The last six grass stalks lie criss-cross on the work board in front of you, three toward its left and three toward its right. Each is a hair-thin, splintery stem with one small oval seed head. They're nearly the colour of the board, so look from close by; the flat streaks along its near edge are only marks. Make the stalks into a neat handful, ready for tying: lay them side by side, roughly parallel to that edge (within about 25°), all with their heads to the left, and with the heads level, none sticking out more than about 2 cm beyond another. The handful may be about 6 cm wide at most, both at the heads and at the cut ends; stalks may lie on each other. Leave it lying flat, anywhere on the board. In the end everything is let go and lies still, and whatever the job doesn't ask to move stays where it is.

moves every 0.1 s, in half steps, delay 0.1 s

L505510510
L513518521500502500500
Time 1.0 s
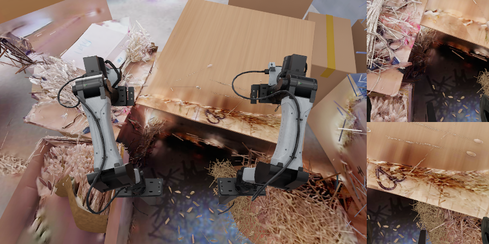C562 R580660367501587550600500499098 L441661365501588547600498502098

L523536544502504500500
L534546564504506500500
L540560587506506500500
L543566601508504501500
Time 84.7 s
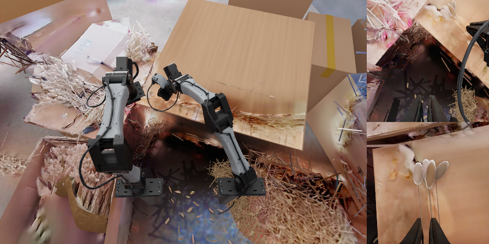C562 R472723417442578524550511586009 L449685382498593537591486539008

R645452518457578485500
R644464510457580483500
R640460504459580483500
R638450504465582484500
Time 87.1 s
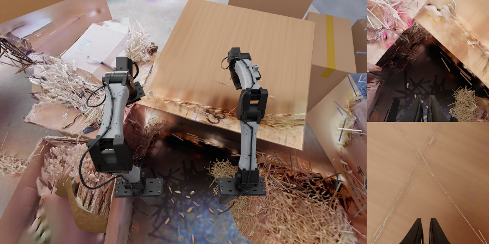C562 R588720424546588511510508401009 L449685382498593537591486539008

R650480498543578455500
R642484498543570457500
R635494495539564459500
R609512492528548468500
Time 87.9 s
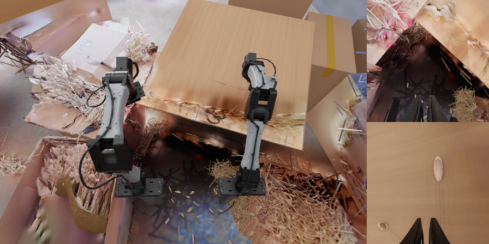C562 R615725426567574509471537412009 L449685382498593537591486539008

R535502492501508486500
R533498486497508486500
R531496482495508486500
R529494482495508488500
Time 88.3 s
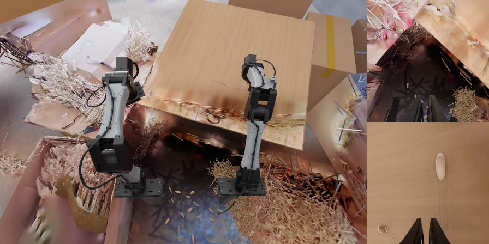C562 R616727427568573511470540413009 L449685382498593537591486539008

R527494480495508488500
R527494480493508487500
R527494480493508487500
R527492480493508487500
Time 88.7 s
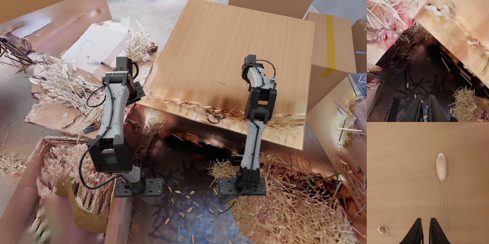C562 R616727427568573511470540413009 L449685382498593537591486539008

R527492480493508487500
R527490480493508487500
R527490480493508487500
R527490480493508487500
R527490480495508488500
R527488480495508488500
R525490482495506490500
R521490483495506490500
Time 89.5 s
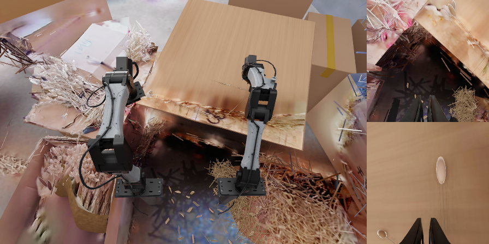C562 R617727427569572510470540414009 L449685382498593537591486539008

R517492483495504490500
R517492485495504492500
R517492485495504492500
R517488487497504492500
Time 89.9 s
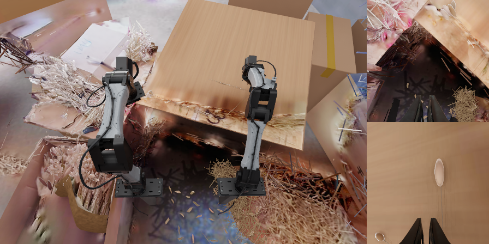C562 R617727426569572509470540413009 L449685382498593537591486539008

R517488487497504492500
R517488487497504492500
R517488487497504492500
R517488487497504492500
R515488489497504492500
R511490491496504494500
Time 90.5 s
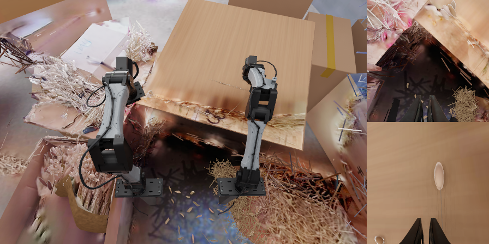C562 R619727425571570508470540413009 L449685382498593537591486539008

R504492494
R500494498
R500494500
R500494500
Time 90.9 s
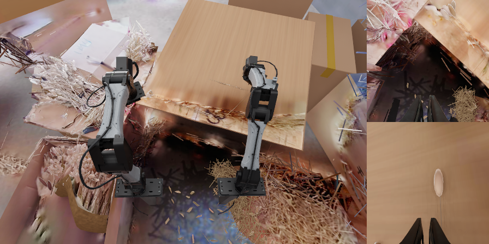C562 R619727425572569507470540413009 L449685382498593537591486539008

R500494502
R500494502
R500500500500500500511
R502504496498502500511
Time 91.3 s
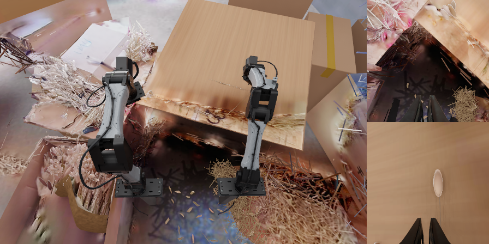C562 R619727425572569507470540413013 L449685382498593537591486539008

R502508494498502500507
R503514492496502500500
R503520492
R501520492494502502500
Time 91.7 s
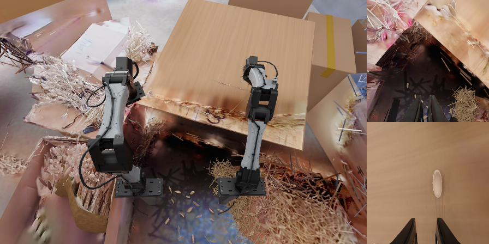C562 R620727424572569506470539413019 L449685382498593537591486539008

R501526492494502502500
R501528492494502502500
R500524494
R500522494494500502500
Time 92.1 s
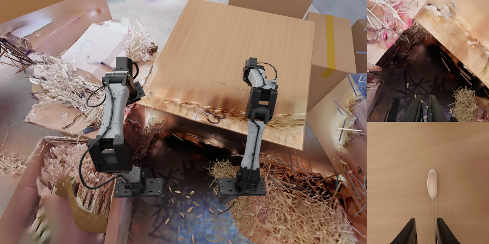C562 R620729423572570505469537412019 L449685382498593537591486539008

R498526494494500502500
R498526494494500502500
R499530492494500502500
R499530492492500501500
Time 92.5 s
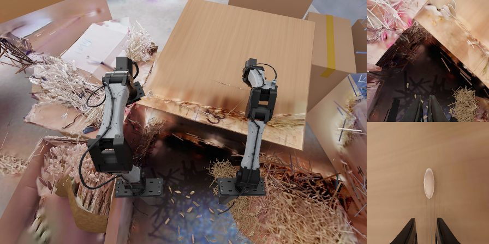C562 R620731423572570503469536412019 L449685382498593537591486539008

R498528494494500502500
R498528494494500502500
R498526496
R498524496494500500500
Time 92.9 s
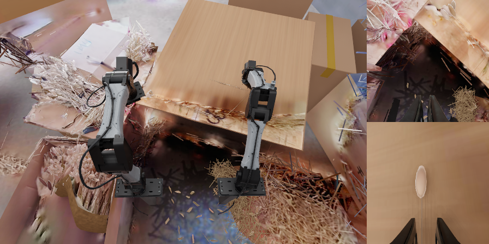C562 R620734422571570502469534411019 L449685382498593537591486539008

R498528496494500502500
R498530494492500501500
R500500500500500500500
hold
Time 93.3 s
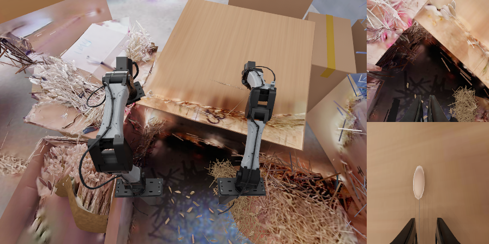C562 R620735422572569501469534411019 L449685382498593537591486539008

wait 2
R502518506496500502493
R505536510492500501493
R507536519494500502489
R507536519492500503491
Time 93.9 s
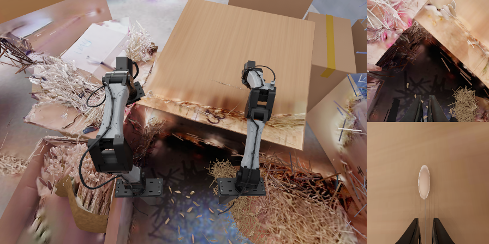C562 R621735425574568502470535412009 L449685382498593537591486539008

R502534506490498505494
R496532498489498507500
R493532487489498509500
R493532487489498509500
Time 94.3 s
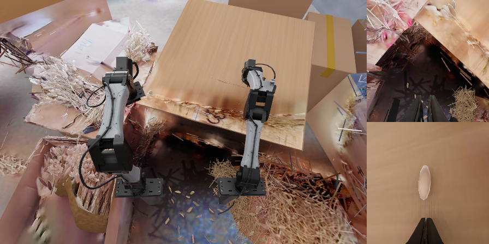C562 R622735427575567502470536412002 L449685382498593537591486539008

R491532487489498509500
R491532487489498509500
R493532487489498509500
R493532487489498509500
R493516489491498509500
R492500493495498508500
R492490493495498510500
R492480493495498510500
R488452493497496510500
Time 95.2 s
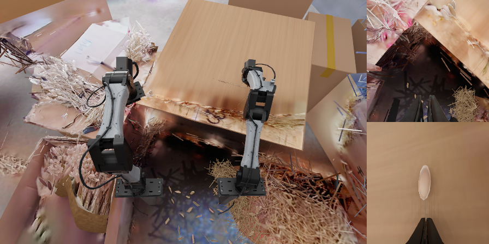C562 R622735427574567501469535411002 L449685382498593537591486539008

R486426497501496508500
R480410499503496508500
R474392504510496507500
R472392506514496505500
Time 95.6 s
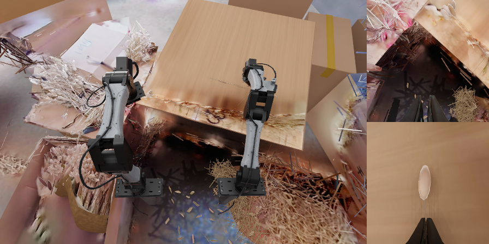C562 R622731425572569499469532410002 L449685382498593537591486539008

R472404502514498503500
R472430504512498503500
R474454502508498503500
R478466502506498504500
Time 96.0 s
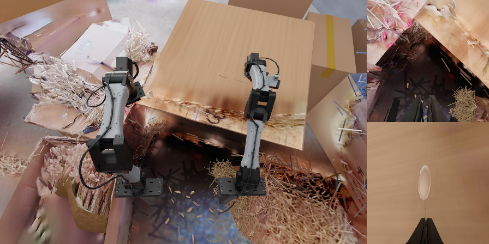C562 R620723425573569502469535412002 L449685382498593537591486539008

R482468503506498504500
R482466503506498504500
R482466503506498502500
R484466505506498502500
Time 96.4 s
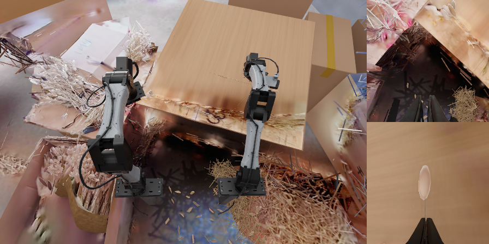C562 R620723425573569501469534411002 L449685382498593537591486539008

R484466505506498502500
R484466505506498502500
R483466507508496503500
R483466507508496503500
